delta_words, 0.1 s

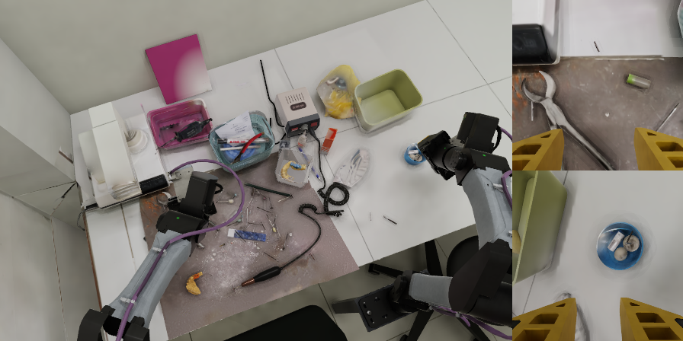R 442 822 395, 5 83 55, 63 40 -66, 24. L -168 874 287, -23 80 56, 94 2 35, 43. Camera 959, 0 92 38, 100 0 0

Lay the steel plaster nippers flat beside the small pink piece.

R right 0 tipaway 0 close 1 L left 20 up 7 near 10 tipaway 10 ccw 15 tipleft 1 close 1
